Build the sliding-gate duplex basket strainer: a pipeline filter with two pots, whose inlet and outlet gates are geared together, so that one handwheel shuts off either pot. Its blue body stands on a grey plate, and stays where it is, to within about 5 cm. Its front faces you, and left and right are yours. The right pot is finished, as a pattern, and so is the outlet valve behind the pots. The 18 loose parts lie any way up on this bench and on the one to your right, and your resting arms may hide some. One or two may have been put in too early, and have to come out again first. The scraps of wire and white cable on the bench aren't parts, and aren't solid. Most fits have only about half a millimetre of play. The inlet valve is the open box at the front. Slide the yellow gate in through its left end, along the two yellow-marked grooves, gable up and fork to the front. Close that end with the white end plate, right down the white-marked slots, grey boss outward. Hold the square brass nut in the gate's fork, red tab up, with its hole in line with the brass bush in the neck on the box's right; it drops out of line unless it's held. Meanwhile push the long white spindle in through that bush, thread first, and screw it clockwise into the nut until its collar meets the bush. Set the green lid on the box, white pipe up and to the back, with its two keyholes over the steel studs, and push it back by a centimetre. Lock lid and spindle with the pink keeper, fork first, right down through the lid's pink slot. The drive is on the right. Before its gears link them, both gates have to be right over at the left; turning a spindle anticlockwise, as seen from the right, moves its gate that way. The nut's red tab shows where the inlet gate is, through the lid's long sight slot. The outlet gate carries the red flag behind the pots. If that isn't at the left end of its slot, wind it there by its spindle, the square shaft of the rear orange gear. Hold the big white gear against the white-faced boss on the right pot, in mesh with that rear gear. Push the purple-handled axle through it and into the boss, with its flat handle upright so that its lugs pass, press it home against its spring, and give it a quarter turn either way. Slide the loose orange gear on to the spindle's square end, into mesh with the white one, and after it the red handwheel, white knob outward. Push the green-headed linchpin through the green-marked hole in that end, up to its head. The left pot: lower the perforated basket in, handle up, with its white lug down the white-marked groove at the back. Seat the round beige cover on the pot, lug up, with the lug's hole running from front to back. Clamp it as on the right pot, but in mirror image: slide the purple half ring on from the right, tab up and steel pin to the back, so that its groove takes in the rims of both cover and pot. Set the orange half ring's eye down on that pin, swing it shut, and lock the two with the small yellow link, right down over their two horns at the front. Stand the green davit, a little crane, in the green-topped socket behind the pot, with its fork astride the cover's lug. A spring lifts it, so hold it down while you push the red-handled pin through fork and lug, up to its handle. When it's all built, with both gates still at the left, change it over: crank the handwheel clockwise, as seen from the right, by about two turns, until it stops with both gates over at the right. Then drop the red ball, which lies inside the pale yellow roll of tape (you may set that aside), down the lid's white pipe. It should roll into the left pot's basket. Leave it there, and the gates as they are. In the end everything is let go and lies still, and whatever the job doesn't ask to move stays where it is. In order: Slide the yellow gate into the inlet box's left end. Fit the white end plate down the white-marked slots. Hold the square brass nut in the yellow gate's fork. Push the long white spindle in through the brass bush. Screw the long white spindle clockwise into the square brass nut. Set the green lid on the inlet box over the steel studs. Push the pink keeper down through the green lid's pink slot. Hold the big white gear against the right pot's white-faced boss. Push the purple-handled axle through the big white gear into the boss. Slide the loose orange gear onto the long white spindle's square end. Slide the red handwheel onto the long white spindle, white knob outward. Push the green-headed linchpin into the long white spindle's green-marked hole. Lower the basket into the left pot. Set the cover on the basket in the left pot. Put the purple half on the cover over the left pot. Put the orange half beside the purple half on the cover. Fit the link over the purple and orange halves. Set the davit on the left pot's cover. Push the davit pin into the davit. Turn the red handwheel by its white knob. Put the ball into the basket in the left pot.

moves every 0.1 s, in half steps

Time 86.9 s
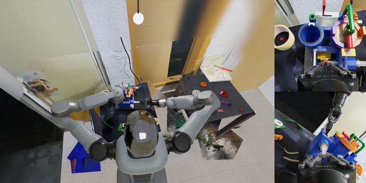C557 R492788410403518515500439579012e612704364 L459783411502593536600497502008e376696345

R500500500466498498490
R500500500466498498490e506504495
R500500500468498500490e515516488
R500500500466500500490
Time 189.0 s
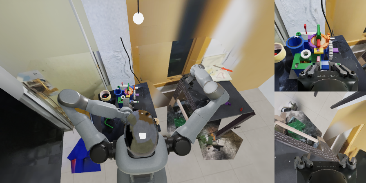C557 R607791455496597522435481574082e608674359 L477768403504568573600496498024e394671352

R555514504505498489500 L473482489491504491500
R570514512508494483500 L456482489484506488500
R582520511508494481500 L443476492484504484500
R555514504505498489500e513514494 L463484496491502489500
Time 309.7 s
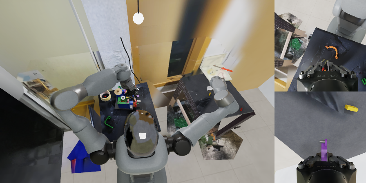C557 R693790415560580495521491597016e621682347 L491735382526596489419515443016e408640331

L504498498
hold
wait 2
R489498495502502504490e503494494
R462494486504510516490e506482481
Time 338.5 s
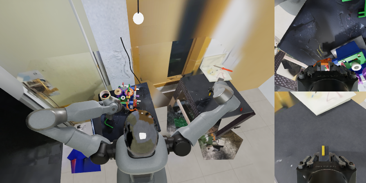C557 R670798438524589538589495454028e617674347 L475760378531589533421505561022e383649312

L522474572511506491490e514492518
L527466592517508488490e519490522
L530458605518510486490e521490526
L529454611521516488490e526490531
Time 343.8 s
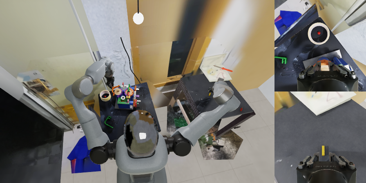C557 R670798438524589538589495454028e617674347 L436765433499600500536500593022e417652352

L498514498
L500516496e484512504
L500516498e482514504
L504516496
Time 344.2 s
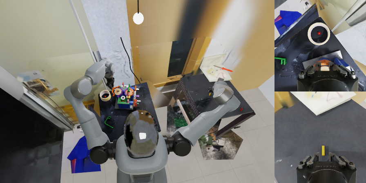C557 R670798438524589538589495454028e617674347 L436768433498600500536501593022e415654353

L502510498
L502508498
L500508498
L500510498
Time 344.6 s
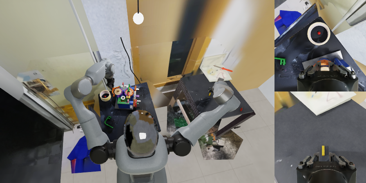C557 R670798438524589538589495454028e617674347 L436769433498600500536501593022e414654353

L502506498
L502504498e486508500
L503502494500492500490e486506498
L507502491500486500490
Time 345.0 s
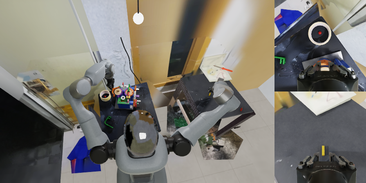C557 R670798438524589538589495454028e617674347 L436770432498600500532501595022e413655353

L507500491500486500490
L507498491500488500490
L505500491500488500490
L505500491500486500490
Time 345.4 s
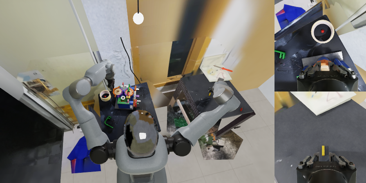C557 R670798438524589538589495454028e617674347 L437769431498600500522500597022e413654352

L505500491498486500490
L505500491498486500490
L505500491500486502490e490502497
L507500491500486500490e487502495
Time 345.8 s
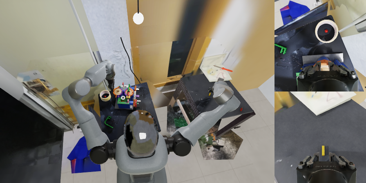C557 R670798438524589538589495454028e617674347 L438769429498600500511501599022e412654352

L511500493500486498490
L511500493500486500490
L507498495500494500490
L506498497
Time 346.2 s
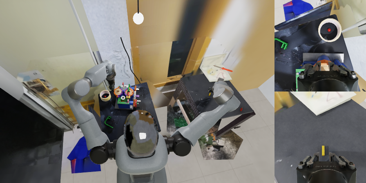C557 R670798438524589538589495454028e617674347 L439770428498600499504501600022e412654351

hold
hold
R500512502508498497495
R500524504517498492495
R497536494519500492500
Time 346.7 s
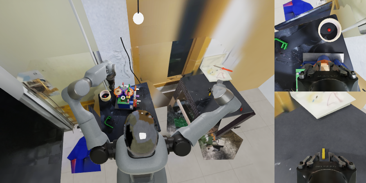C557 R671800439528584546589496455025e619676346 L439770428498600499504501600022e412654351

R495536493519500494500e534526466
R500536502510500497500e528536483
R504540514
R508524519
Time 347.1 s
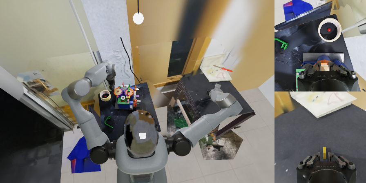C557 R671807441529581551589497455024e623681344 L439770428498600499504501600022e412654351

R509516509
R505508506
R501504506
R498502504500500500477e507508493
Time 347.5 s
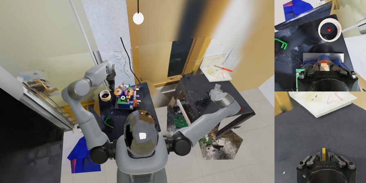C557 R672809442530581551589496454024e623683346 L439770428498600499504501600022e412654351

R498500502500500500477e509506491
R502500500500500502487
R502502498500500500494
R502500498500500500494
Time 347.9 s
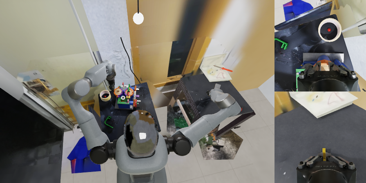C557 R672809442529581552589497455008e624684345 L439770428498600499504501600022e412654351

R500502498500500500494
R500492498
R502484498
R502446498
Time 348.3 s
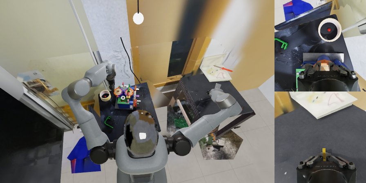C557 R672806442529581551589497455008e624682343 L439770428498600499504501600021e412654351

R502414498
R501436506
R498478504
R497504494
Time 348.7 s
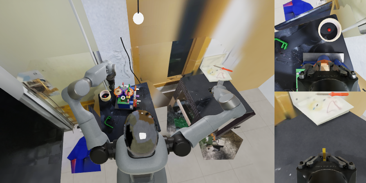C557 R672796442529580552589497455008e624677340 L439770428498600499504501600021e412654351

hold
hold
hold
L500500500500500500514
L500500500500500500511
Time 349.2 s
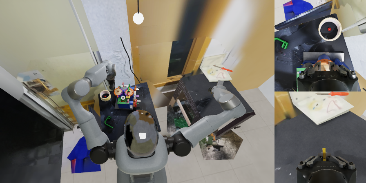C557 R672796442529580552589497455008e624677339 L440769428499600499505501600027e412654351

L496502502500500502508
L488510499
L490510499
L490510499
L490508499
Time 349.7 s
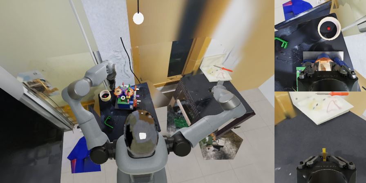C557 R672796442529581552589497455008e624677339 L440769428499600499505501600031e412653351

L490494499
L494476501
L494452505502498500515
L496438504502498500515
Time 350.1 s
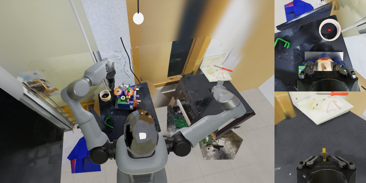C557 R672796442529581552589497455008e624677339 L440762428498600499504501600040e412651349

L496460504502500500510
L498488504
L496504500
L496504500
L496504500
L496504500
L496504500
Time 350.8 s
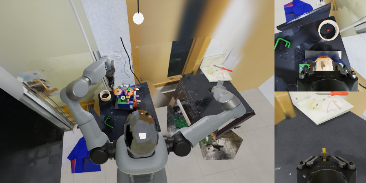C557 R672796442529581552589497455008e624677339 L440759428499600500505500600046e413650348

L496502500
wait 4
L506498497500498498500e500498498
L525492487501496492500e496488486
L551482472504492483500e490476469
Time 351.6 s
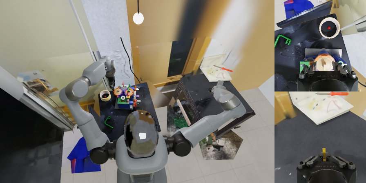C557 R672796442529581552589497455008e624677339 L443758427503600500502500600046e412648346

L572470458505490475500e484466449
L584462442505488469500e481460438
L589458429504482467500e477458426
L591456417502480468500e474460416
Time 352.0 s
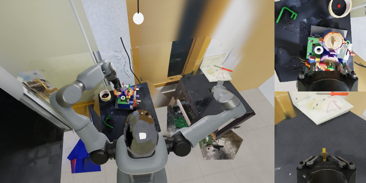C557 R672796442529581552589497455008e624677339 L461749416526596507488496599046e408641333

L588456407500478468500e474464412
L581460402499476470500e475468408
L569468399495476474500e478476410
L557476401493478477500e478482418
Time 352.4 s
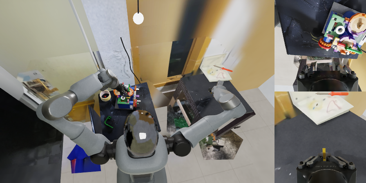C557 R672796442529581552589497455008e624677339 L478740398545588513470502595046e403635316

L546484408494480481500e479488424
L533494420492482487500e485494437
L523500437493488491500e489496455
L512500460495494494500e493498473
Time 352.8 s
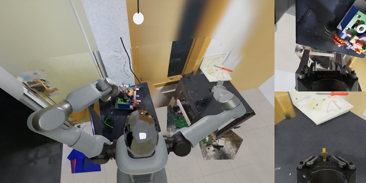C557 R672796442529581552589497455008e624677339 L484738385552584514459510591046e400634304

L504500483e497500488
L502500496
hold
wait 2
R447504498500498514493e506496485
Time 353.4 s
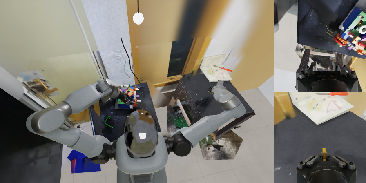C557 R671797442528581551589498455008e624677338 L484738383553584514459510591046e400634303

R325502498501490542493e519490454
R220480500505480562493e528490430
R246464501506478554493e523496441
R373474500503488526493e511500473
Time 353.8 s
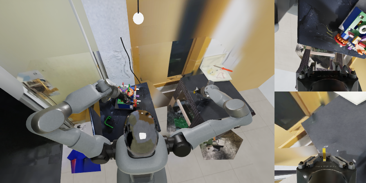C557 R628794441495584554589528465008e628675329 L485738383553584514459510591046e400634303

R470492501501498506493
hold
hold
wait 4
R474504499500496504493e502504500
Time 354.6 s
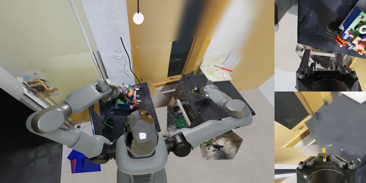C557 R626793441493584554589530466008e629676328 L485738383553584514459510591046e400634303

R405516495502490516493e504514504
R311522485502482534493e509526507
R230516465500474548493e511538509
R181490438500468556493e513546509
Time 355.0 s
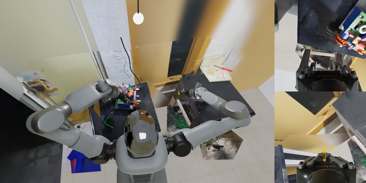C557 R584795437464577552582553478008e630681329 L485738383553584514459510591046e400634303

R299486453500478536494e509528505
R293462433499478540493e508532503
R233420402500474556493e512546501
R303436416499478540493e508532499
